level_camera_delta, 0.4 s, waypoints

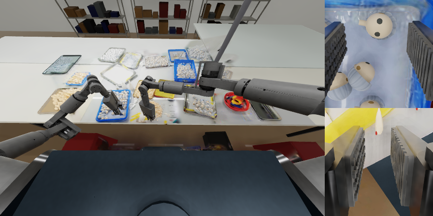R -93 654 320, 0 100 -2, 86 -1 -50, 17. L -326 634 376, 8 100 1, 11 0 -99, 44. Base. Head 0 57. Camera 690, 1 84 54, 100 -1 0

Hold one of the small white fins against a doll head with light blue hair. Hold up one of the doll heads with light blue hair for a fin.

R498522497500499500501 L503532498500501500500 B500500500 E500499
